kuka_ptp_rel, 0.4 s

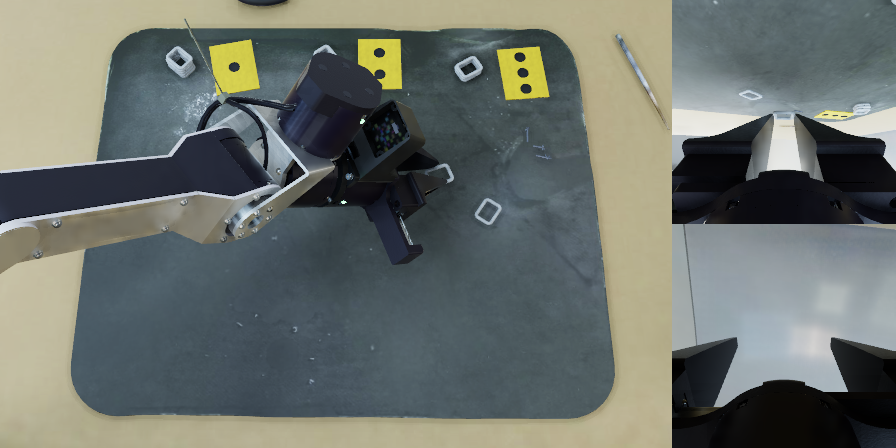R joints 22 2 0 3 32 -8, 233 -359 174, 98 -19 2, 19 97 -12, 88. L joints -52 116 69 6 14 11, 283 -91 51, 26 -72 -64, 94 34 0, 18. Camera -7 -5 706, 35 0 -94, -1 -100 -1

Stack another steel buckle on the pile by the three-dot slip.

L: PTP_REL {A1 0.93, A2 6.59, A3 10.68, A4 -3.39, A5 -5.40, A6 -4.35}
L: GRIP(13.1)
